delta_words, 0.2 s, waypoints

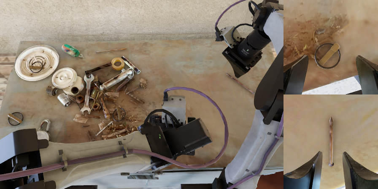R 348 636 401, -10 99 10, 71 0 71, 31. L 99 637 158, 26 81 53, 97 -21 -16, 74. Camera 692, 0 90 44, 100 0 0

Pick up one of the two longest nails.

R close 1 L left 1 away 1 tipaway 0 close 1
